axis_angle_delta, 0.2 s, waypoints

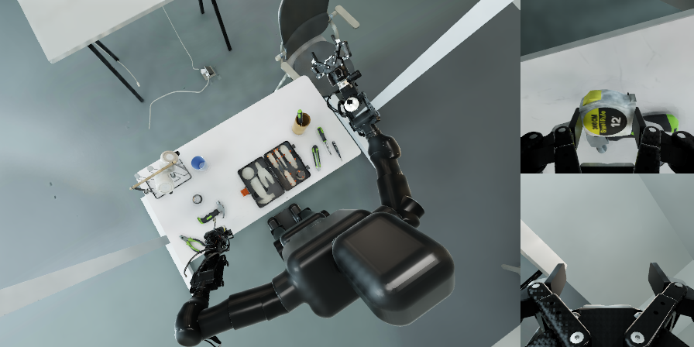R 659 -405 470, 96 4 27, -19 -64 75, 88. L 246 376 75, 30 -8 -95, 26 97 0, 53. Camera 259 119 1180, 13 -7 -99, -53 -85 -1

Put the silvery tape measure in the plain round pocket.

left position: 2.3 -2.9 1.1; rotation: -0.26 -0.78 -0.57 1.3; gripper: 3.6
